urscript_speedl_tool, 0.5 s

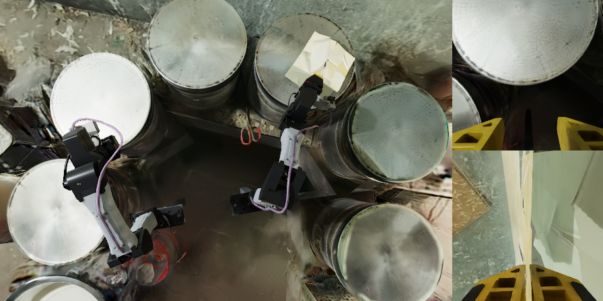R 343 1132 342, 51 34 79, -18 94 -29, 3. L -359 993 87, -17 90 40, 91 -2 41, 40. Camera 2111, 2 100 7, 100 -2 0

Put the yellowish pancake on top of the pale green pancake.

speedl(in_tool([0.000, 0.004, 0.001, -0.04, 0.00, 0.00]), a=5) # right
rq_move(255) # right
speedl(in_tool([0.000, 0.000, 0.000, 0.00, 0.00, 0.00]), a=5) # left
rq_move(147) # left
